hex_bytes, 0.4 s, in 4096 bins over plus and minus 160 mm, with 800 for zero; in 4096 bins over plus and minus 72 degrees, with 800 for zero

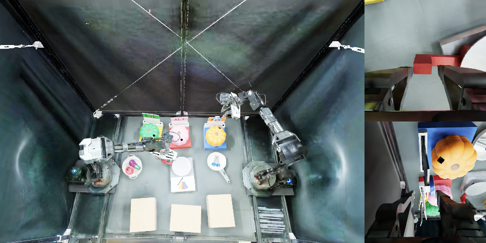R 250 1012 553, -51 86 -2, -2 -4 -100, 35. L -95 1169 321, 0 100 0, 96 0 -27, 34. Camera 1244, 1 90 44, 100 -1 0

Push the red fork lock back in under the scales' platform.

80080080080080080071F80389A7FE8008008007E7
